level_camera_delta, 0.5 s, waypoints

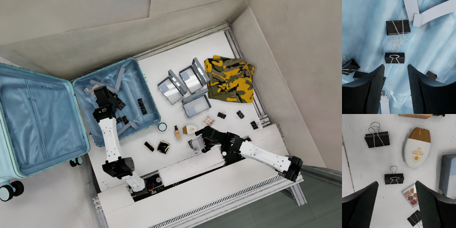R 184 961 -59, -50 86 -8, -36 -12 93, 66. L -331 946 140, -32 87 39, 69 -7 72, 40. Camera 1061, 0 100 8, 100 0 0

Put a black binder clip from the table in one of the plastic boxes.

R511561504499500501499 L499501500500500500499
